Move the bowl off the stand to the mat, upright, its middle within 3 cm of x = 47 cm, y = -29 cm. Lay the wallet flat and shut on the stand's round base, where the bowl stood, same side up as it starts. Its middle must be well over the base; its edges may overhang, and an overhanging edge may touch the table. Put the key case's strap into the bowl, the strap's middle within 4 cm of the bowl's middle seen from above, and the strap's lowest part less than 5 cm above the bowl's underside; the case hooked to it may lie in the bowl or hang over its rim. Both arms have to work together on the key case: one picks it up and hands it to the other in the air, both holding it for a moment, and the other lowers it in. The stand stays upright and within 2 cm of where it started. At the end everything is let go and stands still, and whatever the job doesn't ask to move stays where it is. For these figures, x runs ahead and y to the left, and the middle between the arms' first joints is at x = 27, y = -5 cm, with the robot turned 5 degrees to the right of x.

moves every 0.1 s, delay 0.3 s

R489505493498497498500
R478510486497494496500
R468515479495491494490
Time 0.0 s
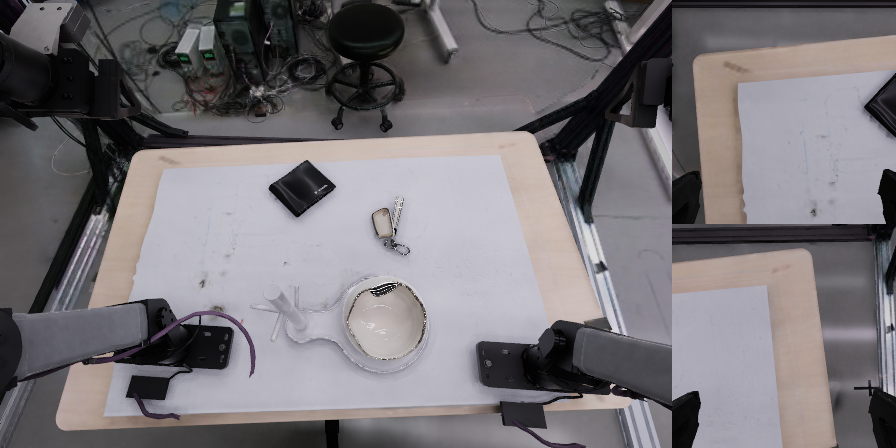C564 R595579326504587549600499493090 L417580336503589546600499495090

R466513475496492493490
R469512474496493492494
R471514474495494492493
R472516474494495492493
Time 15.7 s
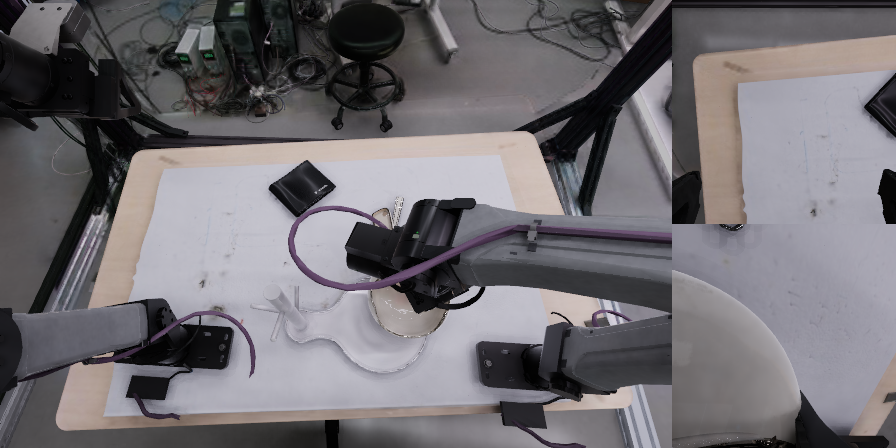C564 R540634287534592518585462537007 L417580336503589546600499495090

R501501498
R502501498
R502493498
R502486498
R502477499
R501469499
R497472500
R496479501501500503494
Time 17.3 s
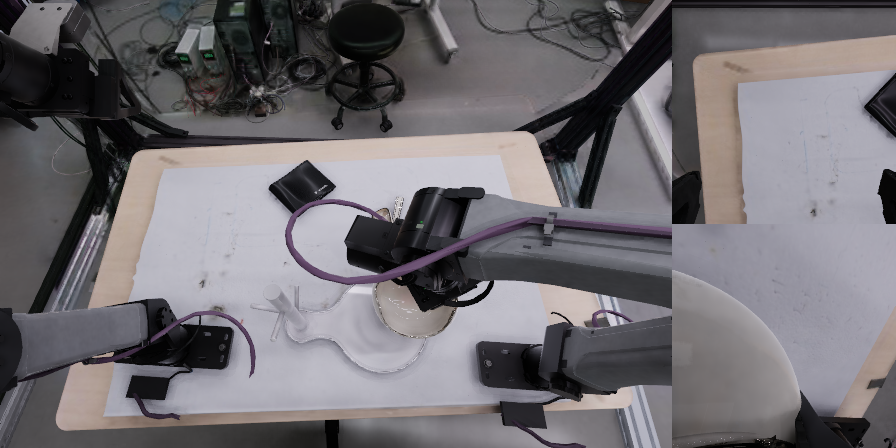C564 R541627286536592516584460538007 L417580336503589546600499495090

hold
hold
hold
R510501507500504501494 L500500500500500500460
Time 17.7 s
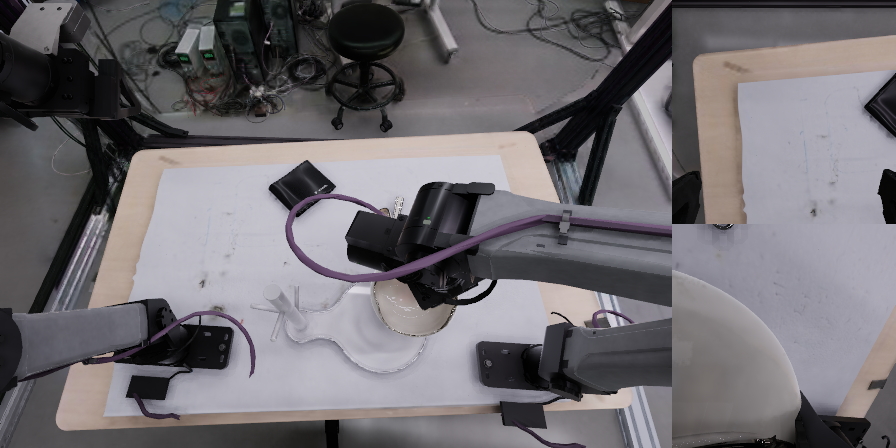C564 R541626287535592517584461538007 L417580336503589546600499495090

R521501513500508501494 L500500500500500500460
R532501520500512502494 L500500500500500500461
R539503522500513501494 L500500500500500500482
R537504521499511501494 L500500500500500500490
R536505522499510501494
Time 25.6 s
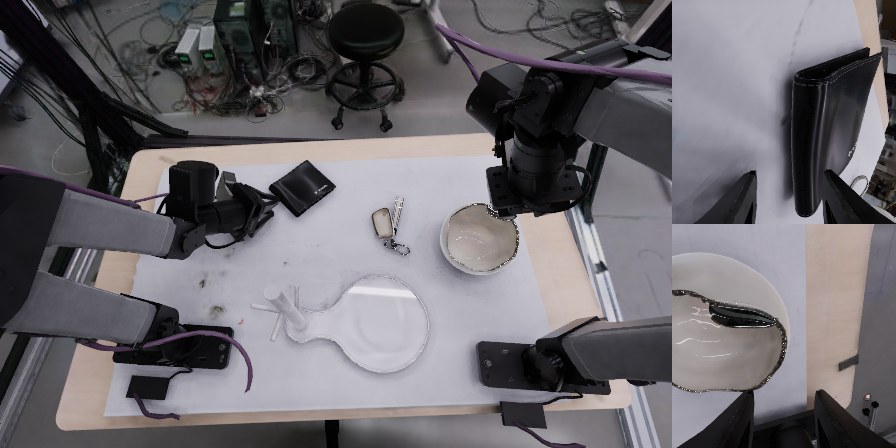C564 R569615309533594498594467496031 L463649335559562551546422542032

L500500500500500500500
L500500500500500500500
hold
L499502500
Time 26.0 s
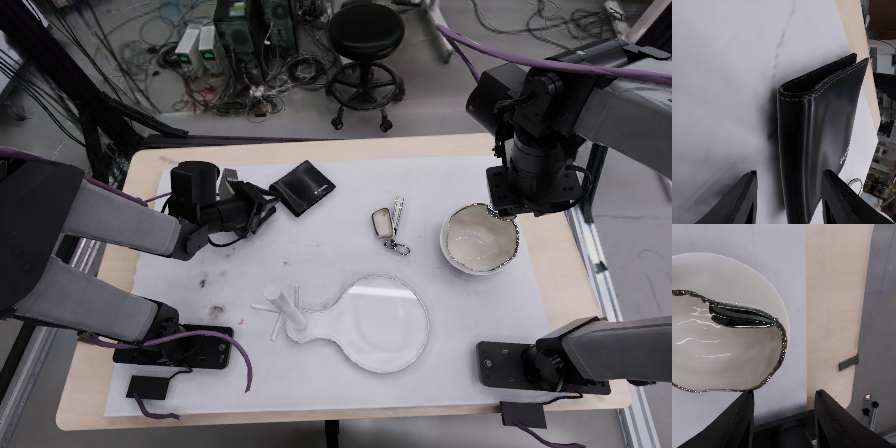C564 R569615309533594498594467496031 L464649337560559554545419539032

L499502499
L502506502498499500500
L505509504496498499500
L505509505496498499500
L506507506497498500500
L505507506497498501500
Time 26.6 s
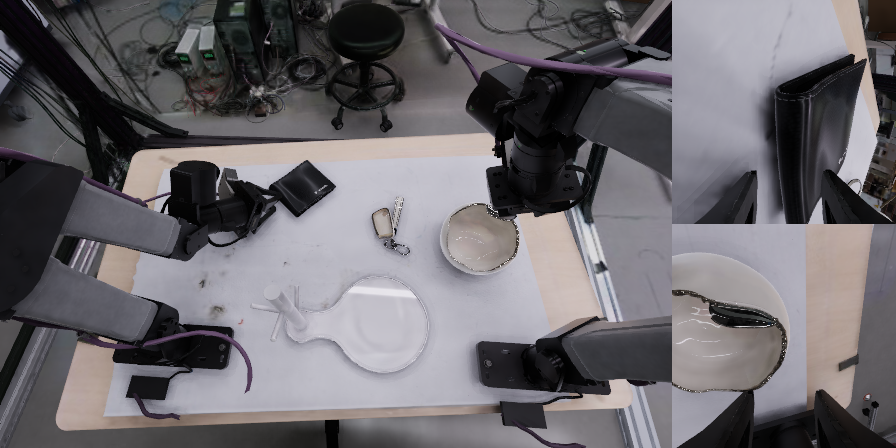C564 R569615309533594498594467496031 L464649337560559554545419539032

L506507506497498501500
L504507506497498501500
L504507506497498501500
L504507506497498501500
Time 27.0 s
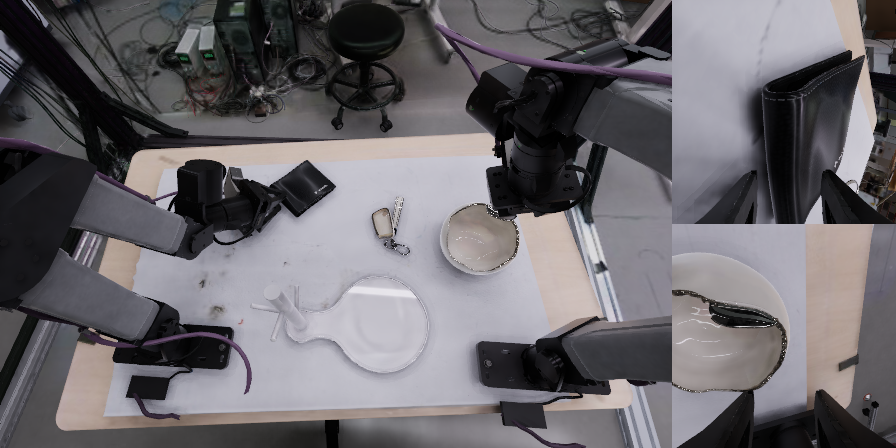C564 R569615309533594498594467496031 L466649338561558554543419539032

L504507506497498501500
L502507505497499501500
L500508504497499501500
L499508503497499501500
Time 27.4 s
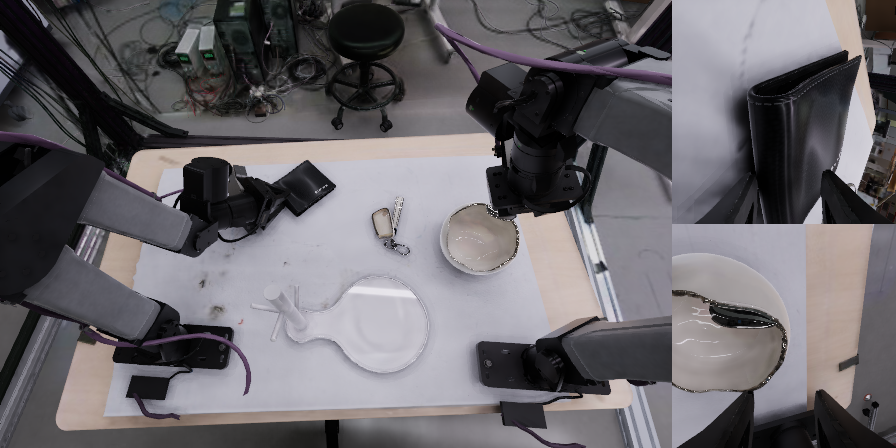C564 R569615309533594498594467496031 L469649339561558554543419539032

L499508502497499501500
L499508502497499501500
L499508502496499501500
L498507501496499501500
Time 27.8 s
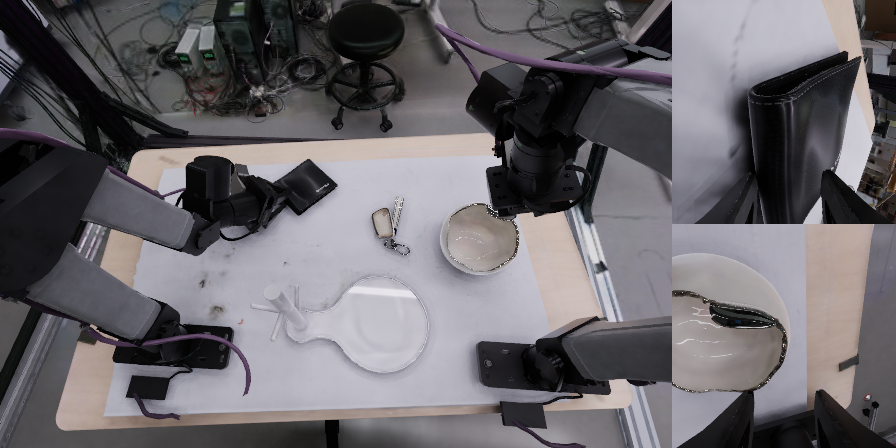C564 R569615309533594498594467496031 L469649340561558554543419539032

L498508499496499502500
L498508498496499502500
L497507497497499502500
L497507497497499502500
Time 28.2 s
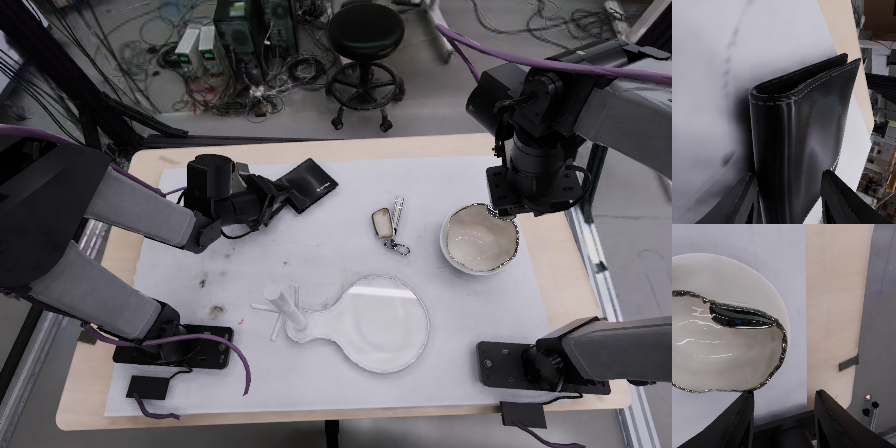C564 R569615309533594498594467496031 L469649341561558554543419539032

L497507497497499502500
L497508496497499502494
L497509496497499501494
L497510496497499501487
L497509496498499501487
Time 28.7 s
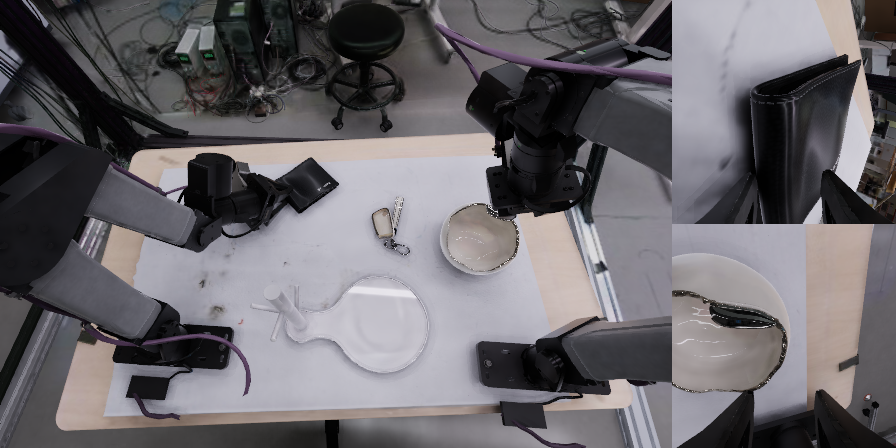C564 R569615309533594498594467496031 L469649341561558554543419540030

L497508495498500501488
L497507495498500501489
L497507495498500501494
L497507494498500501494
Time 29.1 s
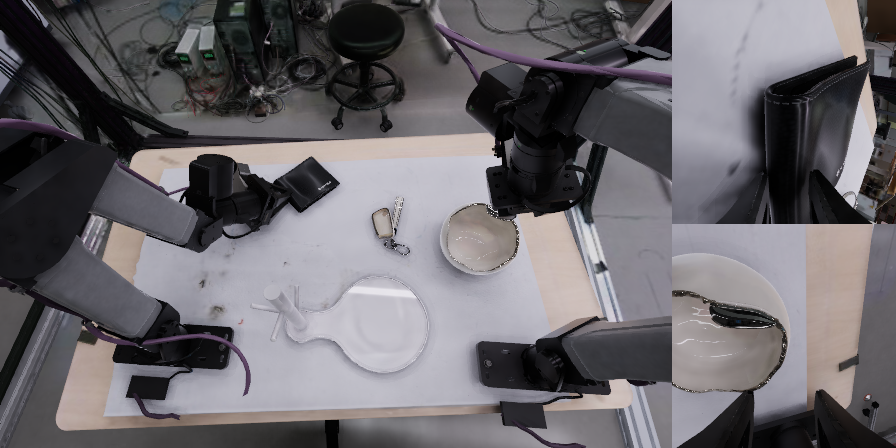C564 R569615309533594498594467496031 L469650341560559554543419540019

L496499494497500501494
L496491494497500501504
L497481494
L498472495
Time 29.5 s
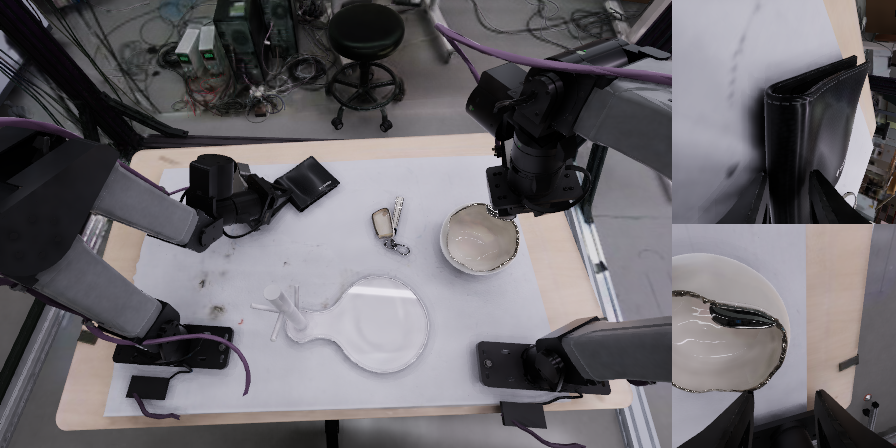C564 R569615309533594498594467496031 L469650342560559554543419540019

L500475499
L502478504504501498500
L504481508506501497500
L505480510507501497500
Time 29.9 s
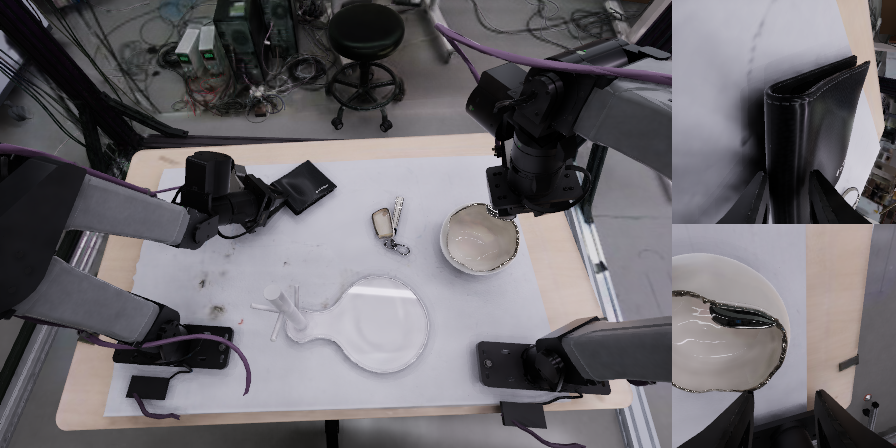C564 R569615309533594498594467496031 L467648338558564551545423546019

L505480510508501497500
L505480510508501497500
L504481510508501497500
L504483510507501497500
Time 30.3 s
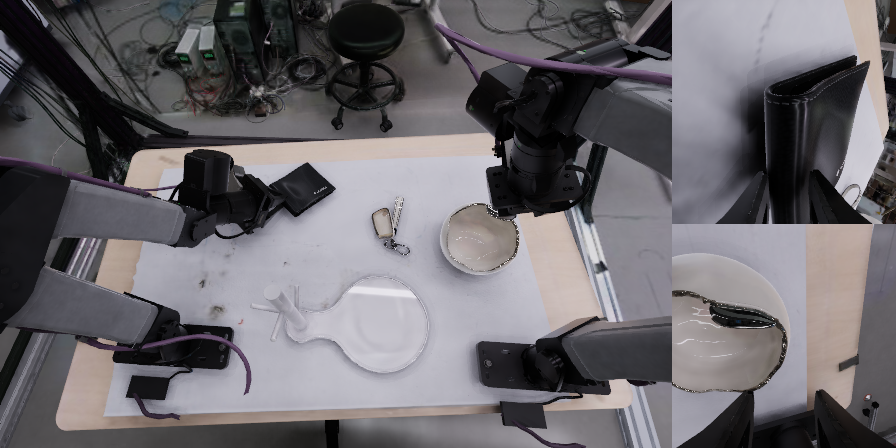C564 R569615309533594498594467496031 L467648337557566549546425548019

L504487508506501497500
L504490506505501498500
L504493504504501498500
L503495502502501499500
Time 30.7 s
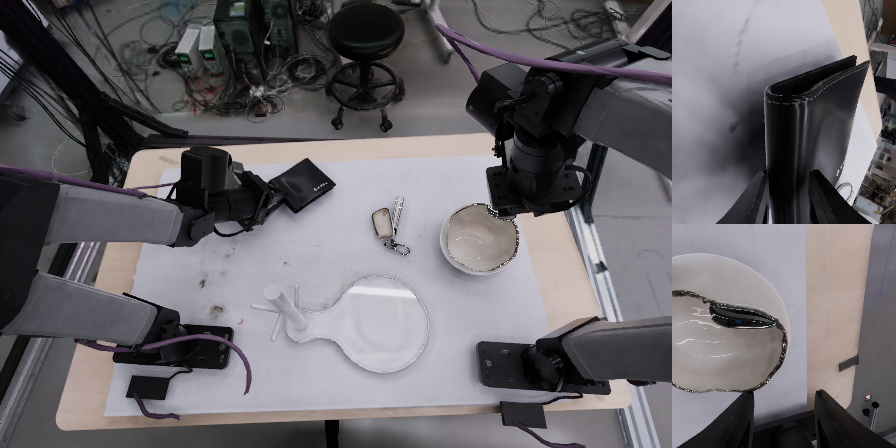C564 R569615309533594498594467496031 L467645339558564551545423546019

L502497501
hold
hold
hold
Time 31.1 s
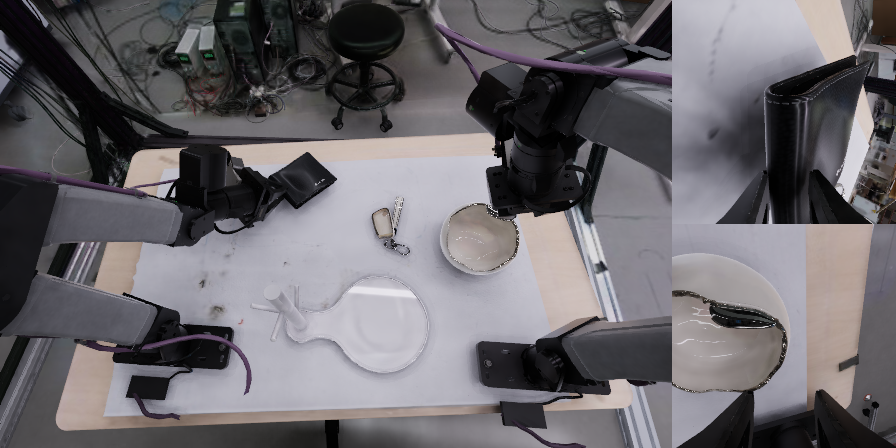C564 R569615309533594498594467496031 L468643340558561553544421543019

hold
L505498493500506500500
L510495485500512500500
L516493476499519500500
L520493469498524501500
L523495463497527501500
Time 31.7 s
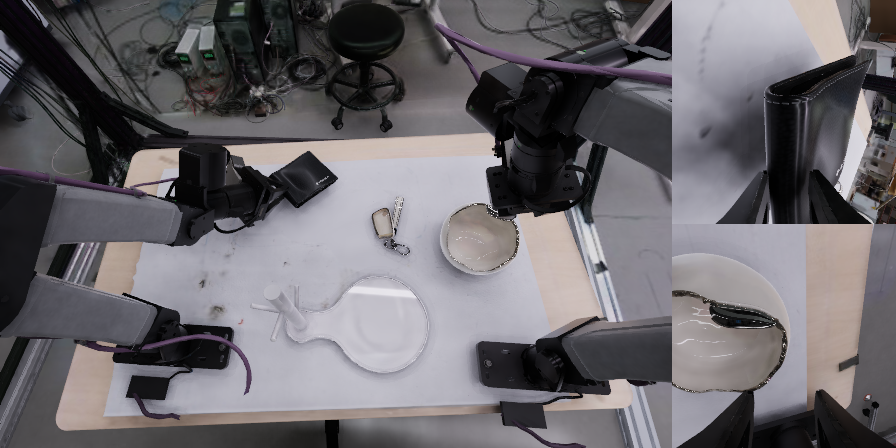C564 R569615309533594498594467496031 L469642340560560552545420541019

L524498458496529502500
L523500456495529502500
L523500456495529502500
L522500456495529502500
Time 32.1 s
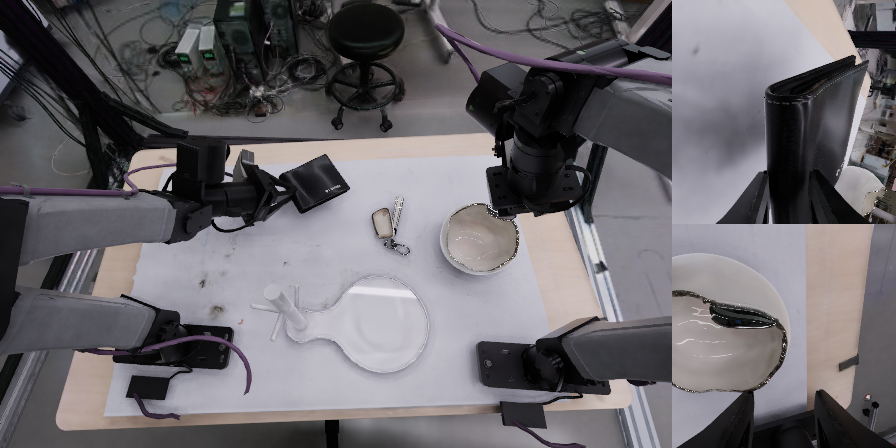C564 R569615309533594498594467496031 L475637334570558541551419528019

L521499456495529502500
L520500455495529502500
L519502455495529502500
L518505454494529502500
